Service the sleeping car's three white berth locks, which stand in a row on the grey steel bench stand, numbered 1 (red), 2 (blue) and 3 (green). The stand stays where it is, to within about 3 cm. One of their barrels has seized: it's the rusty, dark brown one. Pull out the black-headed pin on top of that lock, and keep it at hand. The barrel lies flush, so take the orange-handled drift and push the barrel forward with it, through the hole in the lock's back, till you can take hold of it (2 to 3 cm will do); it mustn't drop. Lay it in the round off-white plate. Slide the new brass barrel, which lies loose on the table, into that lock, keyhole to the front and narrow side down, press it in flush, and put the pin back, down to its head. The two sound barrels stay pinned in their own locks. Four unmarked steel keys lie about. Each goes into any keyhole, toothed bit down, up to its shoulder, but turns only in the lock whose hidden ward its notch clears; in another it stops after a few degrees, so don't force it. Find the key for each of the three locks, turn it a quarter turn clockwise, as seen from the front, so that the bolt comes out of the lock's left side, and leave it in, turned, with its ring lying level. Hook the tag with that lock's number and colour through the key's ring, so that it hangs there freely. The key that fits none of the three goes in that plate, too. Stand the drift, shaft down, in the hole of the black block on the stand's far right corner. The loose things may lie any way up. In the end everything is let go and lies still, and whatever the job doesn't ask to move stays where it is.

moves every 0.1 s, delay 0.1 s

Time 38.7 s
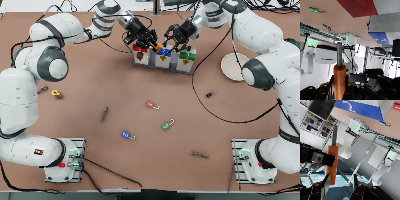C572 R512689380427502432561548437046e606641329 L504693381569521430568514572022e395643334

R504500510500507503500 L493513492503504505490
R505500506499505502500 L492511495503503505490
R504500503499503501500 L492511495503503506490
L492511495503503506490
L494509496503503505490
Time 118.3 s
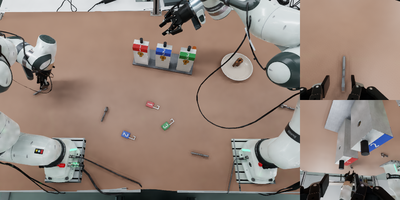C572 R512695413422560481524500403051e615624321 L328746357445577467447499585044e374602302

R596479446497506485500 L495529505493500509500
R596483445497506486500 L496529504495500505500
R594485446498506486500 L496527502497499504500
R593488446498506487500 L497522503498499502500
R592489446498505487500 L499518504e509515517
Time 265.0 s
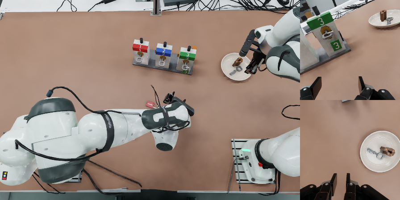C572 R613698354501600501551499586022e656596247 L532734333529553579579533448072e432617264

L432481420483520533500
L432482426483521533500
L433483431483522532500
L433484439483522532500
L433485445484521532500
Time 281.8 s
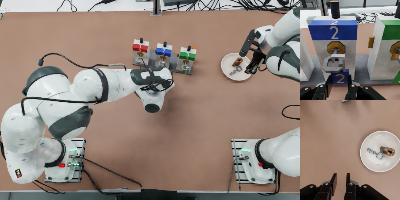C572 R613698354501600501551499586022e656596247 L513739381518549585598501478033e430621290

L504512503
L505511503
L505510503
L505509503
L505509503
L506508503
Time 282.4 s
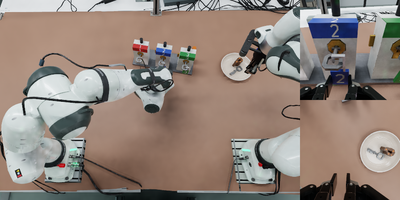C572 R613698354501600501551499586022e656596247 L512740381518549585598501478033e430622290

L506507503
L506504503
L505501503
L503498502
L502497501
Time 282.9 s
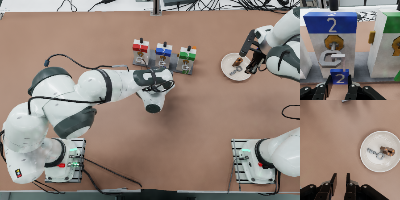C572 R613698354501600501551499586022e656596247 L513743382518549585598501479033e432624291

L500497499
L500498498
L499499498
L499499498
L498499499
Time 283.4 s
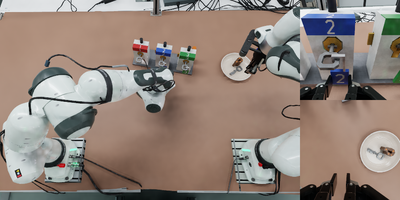C572 R613698354501600501551499586022e656596247 L514742382519549585598501478033e432624291

L498499499
L498499499
L498499499
L498499499
L498499499
L498499499
L498499499
L498499499
L498499499500500500517
L498499499500500500517
L498499499500500500517
L498499499500500500512
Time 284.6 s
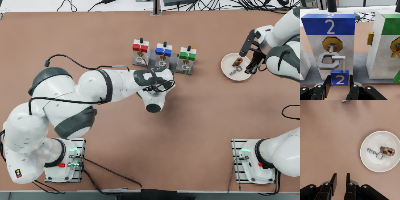C572 R613698354501600501551499586022e656596247 L514742382519549585598501478044e432624290

L498499499
L498500499
hold
hold
hold
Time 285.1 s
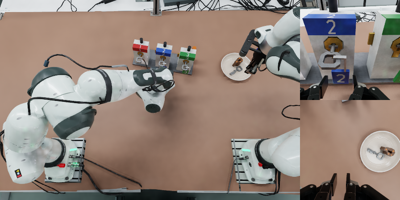C572 R613698354501600501551499586022e656596247 L514742382519549585598501478050e431623290

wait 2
L499495492
L497490484
L495484474500501501500
L493479467501500503500
L492478464503501513522
L490480464505501523522
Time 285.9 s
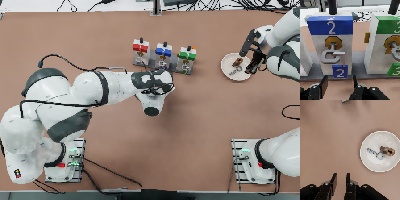C572 R613698354501600501551499586022e656596247 L513739376520550585597502476051e430620287

L491484463504502533521
L492487463502503538508
L493490462498504541500
L493492462495504542500
L494493463491505541500
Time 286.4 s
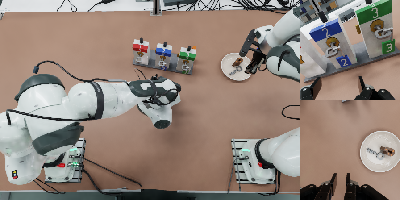C572 R613698354501600501551499586022e656596247 L510732362503551586587541473072e428615280

L497493464488506540500
L500495465484507539500
L501496466482508538500
L502499467479509536500
L502501467476510535500
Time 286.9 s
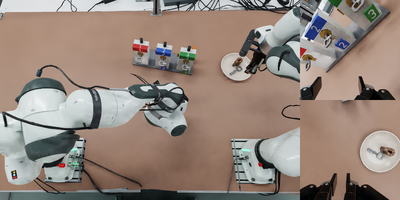C572 R613698354501600501551499586022e656596247 L508729348484559579555572457072e428614277

L501504469473511533500
L502507471471512531500
L502510473469513529500
L502512475468513527500
L503515476466515525500
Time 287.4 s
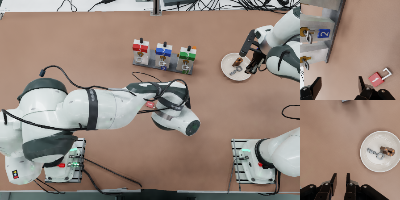C572 R613698354501600501551499586022e656596247 L505727337469570564515570430072e428614277

L504517477465515523500
L504519480464516521500
L504519482465516519500
L505519484466515516500
L505519485467514513500
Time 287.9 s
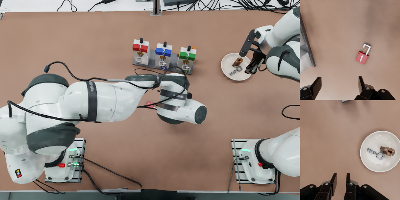C572 R613698354501600501551499586022e656596247 L503729331460580544482540410072e428616282

L505519486470513511500
L505519488472512509500
L503523490476509506500
L501526492480507504500
L499528494485504503500
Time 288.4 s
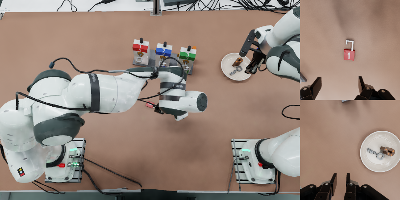C572 R613698354501600501551499586022e656596247 L501733329455584529463512408072e429619287

L499528495488501501500
L503523493490500500500
L505517492491500499500
L506512491492500499500
L507509491492500499500
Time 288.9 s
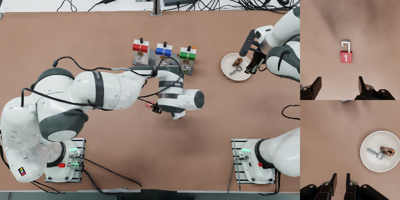C572 R613698354501600501551499586022e656596247 L499739330453585526460506408072e430621289

L506508492492500499500
L506508492492500499500
L506508494494499499500
L505506497496499499500
L505504499
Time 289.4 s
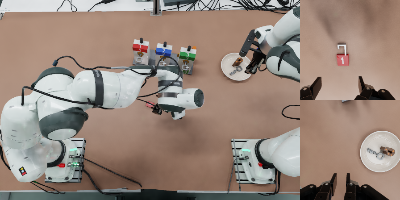C572 R613698354501600501551499586022e656596247 L499740328454586521460501408072e430622290

L505502500
L504500500
L502499500
hold
L498498500
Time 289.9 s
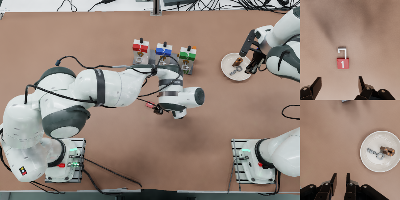C572 R613698354501600501551499586022e656596247 L501742328455587519461500408072e431623291

L498498500
L498498500
L498498500
L498498500
L498498500
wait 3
L495507502
L490516504
L484526507
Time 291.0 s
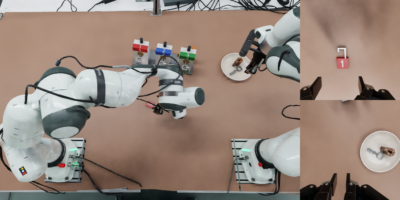C572 R613698354501600501551499586022e656596247 L500742328454587519461500408072e431623292

L479536509
L480540510501499499500
L481540510
L486534509
L489528509
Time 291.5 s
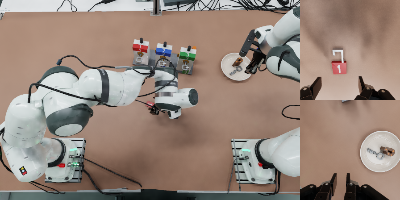C572 R613698354501600501551499586022e656596247 L495752329452586517462497408072e431625293

L492521508503501499500
L494516508503501498500
L496512508504501498500
L496511508504501498500
L496510508504501498500
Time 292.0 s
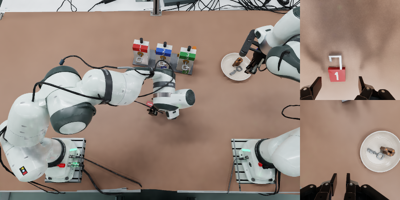C572 R613698354501600501551499586022e656596247 L493757329452586516463497407072e432627295

L496510508504501498500
L496509508503501498500
L496508508503501498500
L496508508503501498500
L496508508503502498500
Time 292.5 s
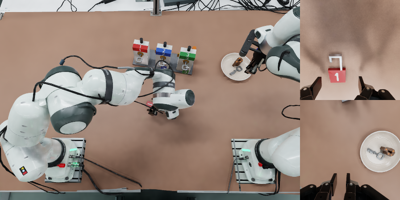C572 R613698354501600501551499586022e656596247 L493758330452586516463497407072e432627295

L496507505503501499500
L497504502
hold
hold
L501498499
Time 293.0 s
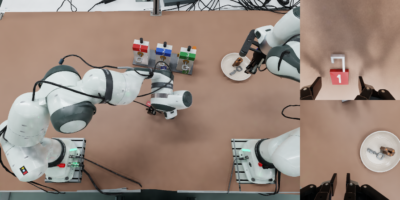C572 R613698354501600501551499586022e656596247 L492760331453586519462500408072e432627295

L501498499
hold
hold
hold
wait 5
L500499500500500500460
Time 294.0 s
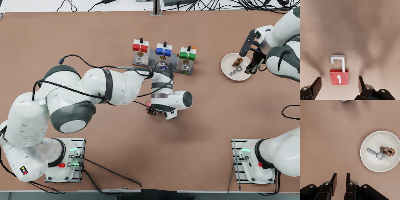C572 R613698354501600501551499586022e656596247 L492760331454587519462500408072e432627296

L500499500500500500460
L500499501500500500460
L500499501500500500460
L500499501500500500461
L500499500500500500467
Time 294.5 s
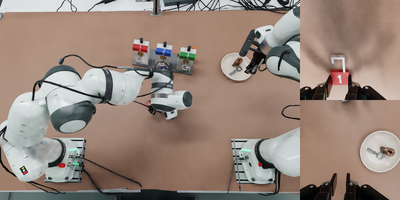C572 R613698354501600501551499586022e656596247 L492760331454587519462500408033e432627296

L500499500500500500467
L500499500500500500467
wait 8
L499489500
L499479500
L498466499
L497456498500499498490
L492450495503493491490
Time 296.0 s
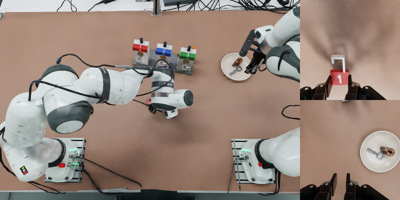C572 R613698354501600501551499586022e656596247 L492754332454586521462502407033e429624294

L485448492506486484490
L478448490509480477490
L472448490511476472490
L470450493512474470490
L469453495513473469490
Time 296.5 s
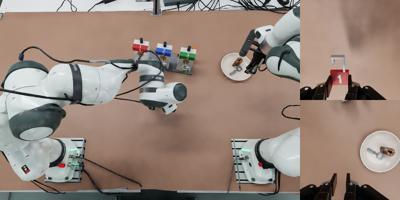C572 R613698354501600501551499586022e656596247 L491735333470592525481520404033e416609287

L472458501513473469490
L475464506513473468490
L481472514513474468490
L486477522514474468490
L493486530515474469490
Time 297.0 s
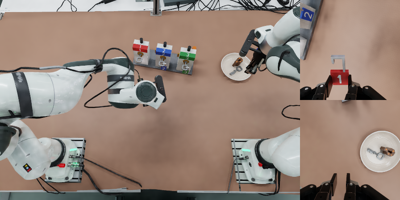C572 R613698354501600501551499586022e656596247 L483721337496593537524537410033e396596274

L498493534514474469490
L505502537513476470490
L506506528508483477490
L510510529507484479490
L512512522504488484490
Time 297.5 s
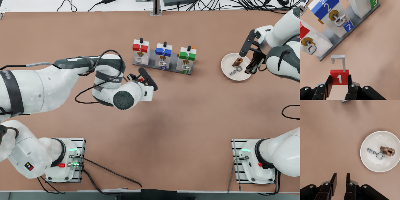C572 R613698354501600501551499586022e656596247 L481718349513581557561538431033e391594273

L517517529505486482490
L519516527504489484490
L523521535506486481490
L521520531504489485490
L523525538506485482490
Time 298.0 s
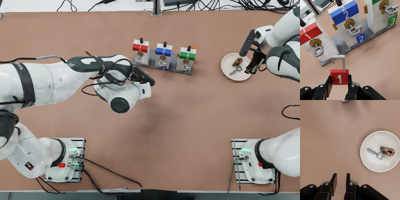C572 R613698354501600501551499586022e656596247 L483722357519572567579530446033e395597279

L525530544508483479490
L525532547510481476490
L525536545510481476490
L523537543509483479490
L520535542508485482490
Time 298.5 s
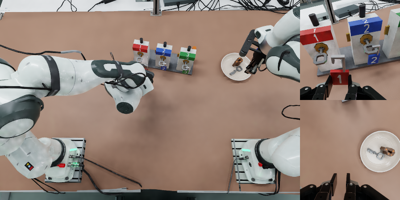C572 R613698354501600501551499586022e656596247 L486729372520557580594512468033e404603289

L510528540505491488490
L500520538502495493490e512521526
L494513533500498496490e503513520
L491507529
L495505519
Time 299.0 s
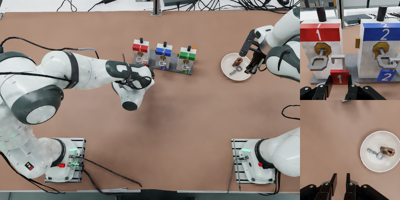C572 R613698354501600501551499586022e656596247 L486736385518549585598502479033e411610298

L501507509
L504508503
L504509502
L504509502
L504509502
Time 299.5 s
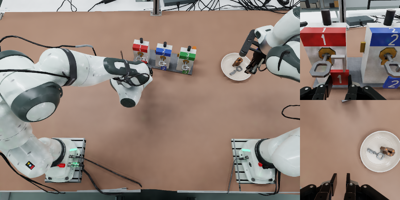C572 R613698354501600501551499586022e656596247 L485735387518549585598501479033e410610299

L503508503
L502506503
L501503502
hold
hold
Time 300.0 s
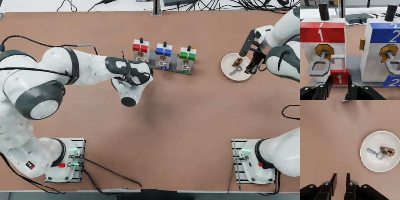C572 R613698354501600501551499586022e656596247 L486738388518550585598500479033e411612300

L500497500
L500497499
L500497499
L499498499
L499498499
L499498499
L499498499
L500498499
L500498499
L500498499
L500498499
L500498499
L500498499
L499498499
L499498499
L499499499
L499499499
L498500499
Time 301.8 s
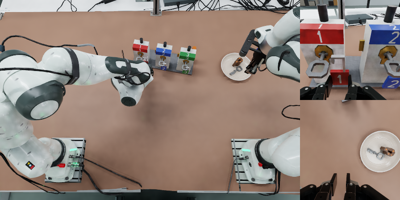C572 R613698354501600501551499586022e656596247 L486737388519550585598500479033e411612300

L498500499
L498501499
L496501499
L494501499500501501490
L492501499
L491500500
L490500500
L490499501
L490499501
